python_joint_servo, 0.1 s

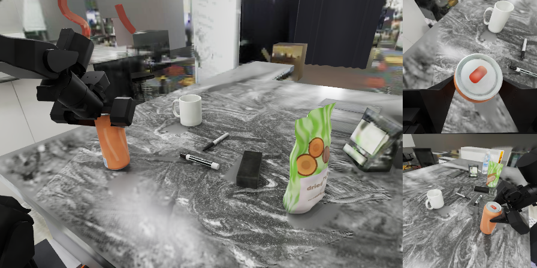R joints 31 70 47 -25 0 0, 288 173 127, 56 34 -76, 52 -86 0, 61. Camera 27 -372 373, 66 60 -45, 66 -75 -3
arm.servo_j([0.539, 1.226, 0.813, -0.445, -0.002, -0.003])
arm.gripper.move(0.061)

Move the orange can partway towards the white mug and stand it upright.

arm.servo_j([0.539, 1.204, 0.888, -0.527, -0.002, -0.005])
arm.gripper.move(0.021)
